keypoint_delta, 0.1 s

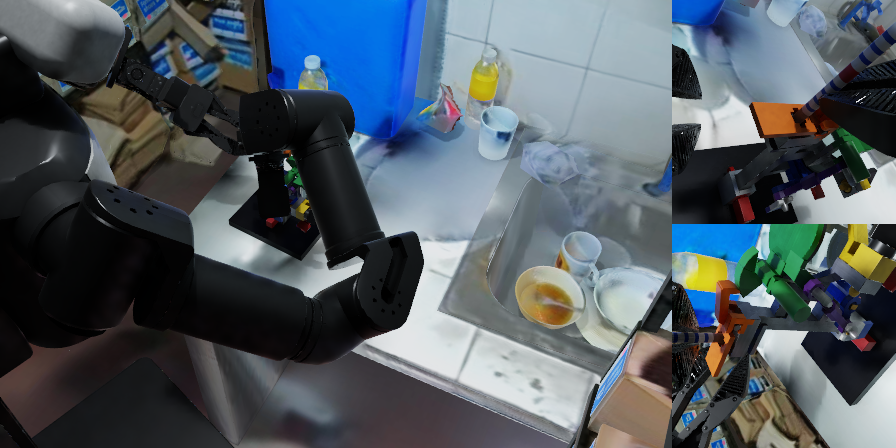R -122 848 931, -10 71 70, -99 0 -15, 7. L -151 930 1001, 81 58 -9, -47 55 -69, 17. Camera 1068, 0 76 65, 100 0 0

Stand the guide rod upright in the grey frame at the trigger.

R480500499526502495540502505 L500500500498502497502497503
